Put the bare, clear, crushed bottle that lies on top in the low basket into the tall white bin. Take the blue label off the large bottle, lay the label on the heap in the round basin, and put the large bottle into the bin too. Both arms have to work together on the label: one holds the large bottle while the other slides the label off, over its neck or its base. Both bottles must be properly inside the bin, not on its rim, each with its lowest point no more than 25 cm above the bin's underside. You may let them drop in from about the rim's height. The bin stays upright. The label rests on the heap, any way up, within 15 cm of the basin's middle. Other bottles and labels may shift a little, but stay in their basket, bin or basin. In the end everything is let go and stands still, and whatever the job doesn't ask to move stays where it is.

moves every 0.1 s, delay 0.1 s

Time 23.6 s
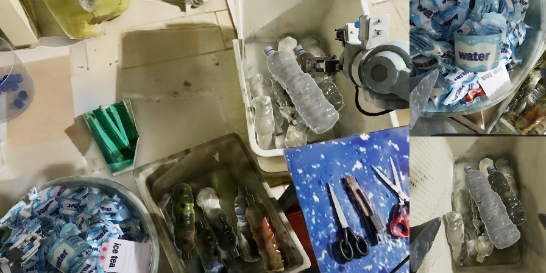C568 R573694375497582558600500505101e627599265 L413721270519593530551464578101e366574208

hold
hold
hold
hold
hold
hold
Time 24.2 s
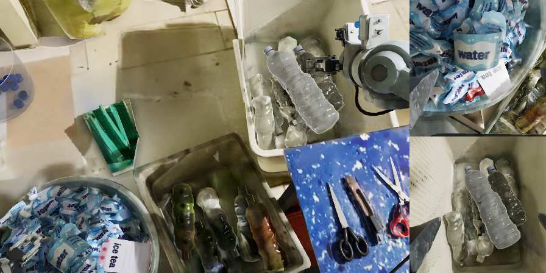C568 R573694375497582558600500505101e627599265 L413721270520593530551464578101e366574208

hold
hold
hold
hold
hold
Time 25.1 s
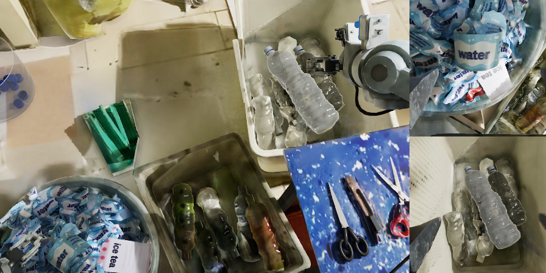C568 R573694375497582558600500505101e627599265 L413721270520593530551464578101e366574208

done
